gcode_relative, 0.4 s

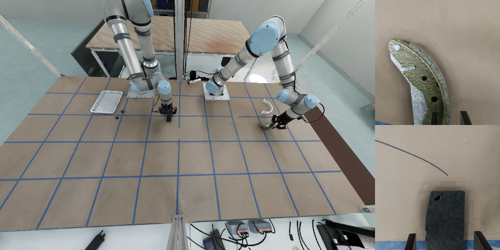R 332 -88 36, 0 0 -100, 1 -100 0, 56. L 444 772 55, 1 0 -100, 96 27 1, 24. Camera 866 9 805, -50 7 -86, 3 100 6

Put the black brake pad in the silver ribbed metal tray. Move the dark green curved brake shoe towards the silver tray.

T1 G91 G1 X-0.3 Y0.1 Z-9.1 A0.0 B0.0 C0.0 S56.2
T2 G91 G1 X-0.3 Y0.0 Z-9.3 A0.0 B0.0 C0.0 S24.4
